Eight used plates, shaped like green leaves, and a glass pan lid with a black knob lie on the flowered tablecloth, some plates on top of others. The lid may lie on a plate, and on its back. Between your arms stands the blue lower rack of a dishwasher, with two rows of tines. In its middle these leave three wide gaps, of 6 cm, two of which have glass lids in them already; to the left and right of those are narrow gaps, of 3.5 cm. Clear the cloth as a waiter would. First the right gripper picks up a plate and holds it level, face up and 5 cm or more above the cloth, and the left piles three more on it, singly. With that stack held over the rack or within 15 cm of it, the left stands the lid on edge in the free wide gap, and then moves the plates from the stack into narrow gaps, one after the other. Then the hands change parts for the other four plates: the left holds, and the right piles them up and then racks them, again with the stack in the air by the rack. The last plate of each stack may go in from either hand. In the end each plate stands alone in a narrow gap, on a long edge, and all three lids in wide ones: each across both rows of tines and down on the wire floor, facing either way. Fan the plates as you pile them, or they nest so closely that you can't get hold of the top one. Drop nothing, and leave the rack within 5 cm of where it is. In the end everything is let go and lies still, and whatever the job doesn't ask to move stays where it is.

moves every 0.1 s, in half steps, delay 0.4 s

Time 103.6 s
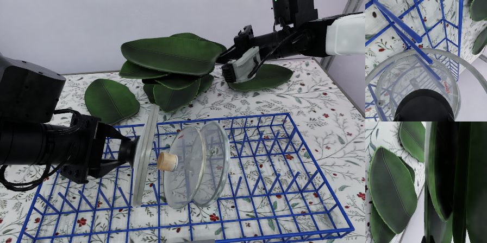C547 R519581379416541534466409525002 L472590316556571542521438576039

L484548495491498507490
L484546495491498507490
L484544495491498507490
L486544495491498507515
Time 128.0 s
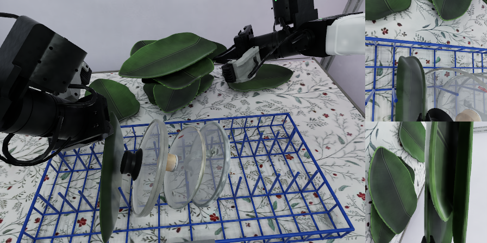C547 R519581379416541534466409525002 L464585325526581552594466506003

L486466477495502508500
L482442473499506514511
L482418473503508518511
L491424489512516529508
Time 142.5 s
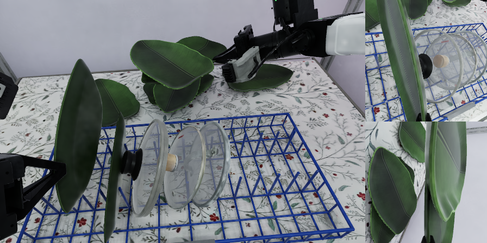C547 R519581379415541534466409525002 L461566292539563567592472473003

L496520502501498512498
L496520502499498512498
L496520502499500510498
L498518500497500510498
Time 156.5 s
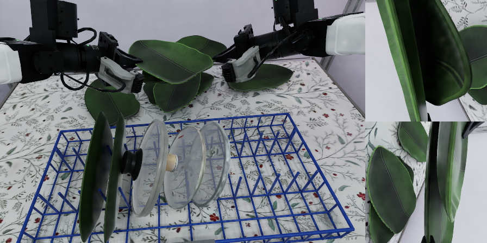C547 R519580379415540535466409524002 L474578375572542556463591479002

R502506498 L494444494510502497499
R502506498 L496448496510502497499
R502506498 L498462500510502497499
R500506498 L498480502506502498499
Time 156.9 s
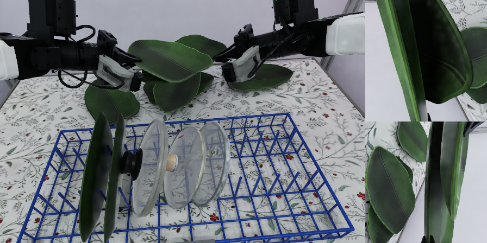C547 R519580379415540534466409524002 L473577374571543555463590477002

R502506498
R502506498 L502510504
R502506498 L504510502
R500506498 L506510502
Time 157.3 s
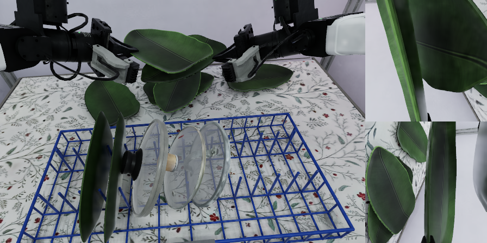C547 R519580379415540534466409524002 L473570374572540557464591481002

R500506498 L504510502
R500504498 L504510502
R502504500 L504510502
R502504500 L504512502
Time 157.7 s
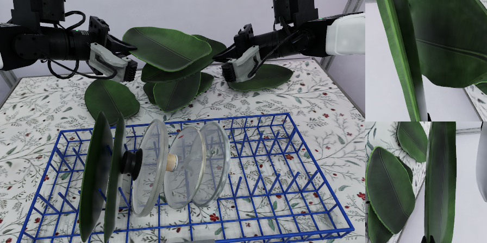C547 R519580379415540534466409524002 L472569374572539557464592482002

L502512504
L502510502
L490522495492498499499
L479534488486494499499
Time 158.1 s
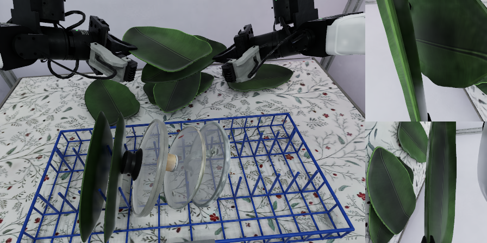C547 R519580379415541534466409525002 L473569374572539557464592482002

L456522475474484494499
L430510463465472491499
L435496461469472492499
L435464457469466488499
L441452454469460486499
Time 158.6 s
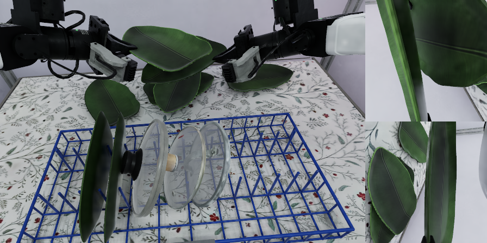C547 R519580379415541534466409525002 L472570374572540557465592481002

L442468448459456485499
L440486446453452485499
L440498448449450484499
L440506446447450486499
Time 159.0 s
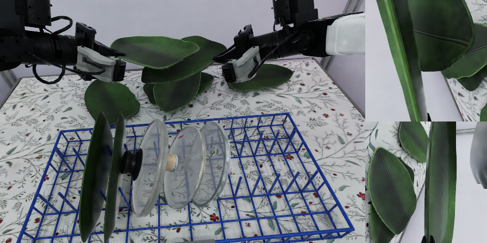C547 R519580379415541534466409525002 L465570371568543559471590467002

L442502446449450484499
L444492444451450484499
L446488442451450484499
L446486438453450485499
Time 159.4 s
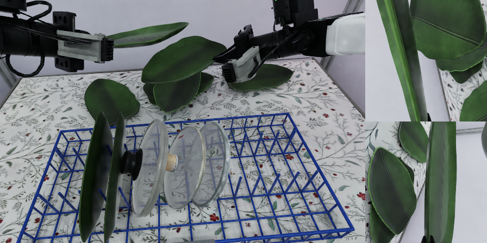C547 R519580379415541534466409525002 L459563365561547564486586450002

L448482438453450485499
L450478436457448485499
L453474434457448485499
L453476432459450485499
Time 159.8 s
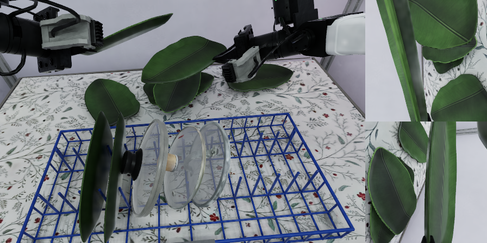C547 R519580379415541534466409525002 L454562360552556564503574432002

L459478429457450485499
L461482425457452485499
L463486423457452485499
L466488419457452485499
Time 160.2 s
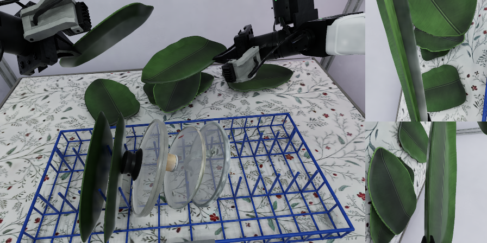C547 R519580379415541534466409525002 L448559354543565562524558422002

L470488418457452487499
L472488416457452487499
L474490416457452487499
L474494412457452487499
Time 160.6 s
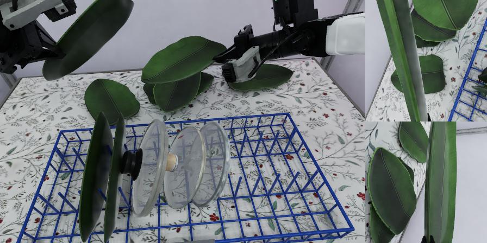C547 R519580379415541534466409525002 L444557347537573558544541420002

L476498412457452487499
L480498410457454489499
L484498411457454487499
L488500411457454487499
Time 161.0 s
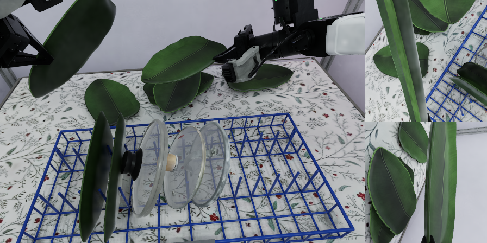C547 R519580379415541534466409525002 L442555340533580551562522425002

L492504411457454487499
L496504412457456487499
L500504412457456487499
L502504414457456485499
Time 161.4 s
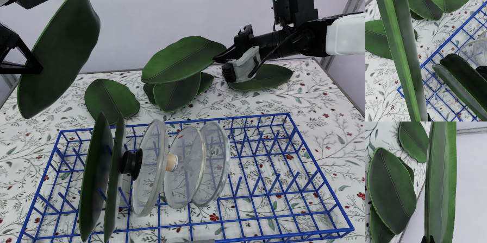C547 R519580379415541534466409525002 L441555331531585542577503437002

L504506414457454485499
L506508414459454485499
L514514413459454485499
L520524413459456485499
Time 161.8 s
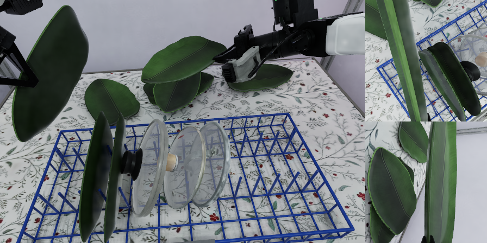C547 R519580379415541534466409525002 L443556324530589533588487454002

L511530425465468491499
L509536432470478498499
L504536442478486502499
L502536444483492507499
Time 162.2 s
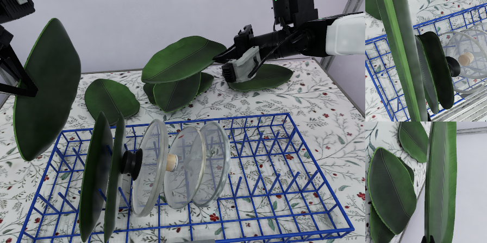C547 R519580379415541534466409525002 L446555316534590527593472475002

L502532448487496507499
L497526456489498507499
L495526462491498507499
L493526461491498507499
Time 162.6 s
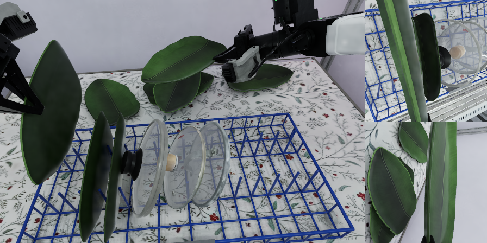C547 R519580379415541534466409525002 L450559309536591519593466488002

L493528461491498509499
L493526459491498509499
L488524465491498509499
L484522469491498509499
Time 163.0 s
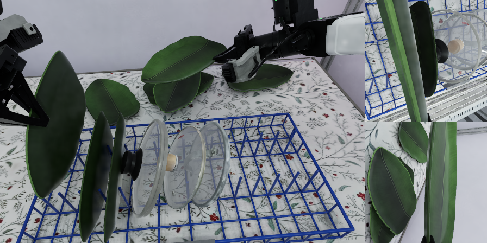C547 R519580379415541534466409525002 L452560306537591518593465489002

L482520475493498510499
L482518475493500510499
L480518474493500510499
L480518472493500510499
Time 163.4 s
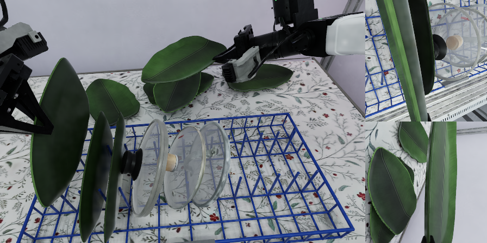C547 R519580379415541534466409525002 L454561304537591517593464490002

L482516475493500510499
L485512481495500510499
L489508489495500508499
L490508495498498506499
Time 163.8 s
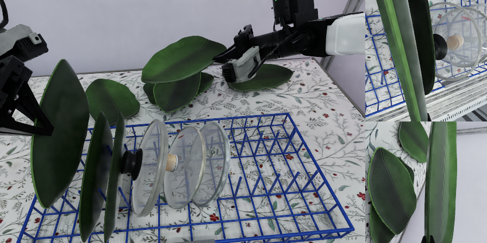C547 R519580379415541534466409525002 L453562304537591517593464490002

L494506498
L496504500
hold
hold
